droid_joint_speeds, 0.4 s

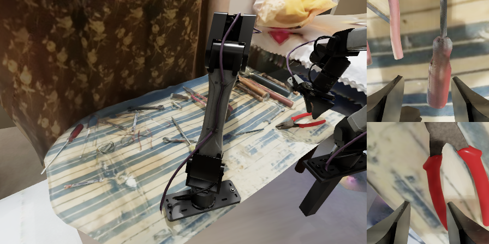R joints -11 73 47 -67 -17 -87, 177 -249 70, 2 30 -95, 97 -25 -5, 34. L joints -33 123 102 -51 -18 -40, 405 1 66, 42 10 -90, 17 -99 -3, 45. Camera -286 367 523, 75 -22 -63, -28 -96 0

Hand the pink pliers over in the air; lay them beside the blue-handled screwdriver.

[0.15, 0.06, 0.21, -0.02, 0.15, 0.83, 0.61, 0.12, -0.14, -0.33, 0.47, -0.18, 0.12, 0.21]
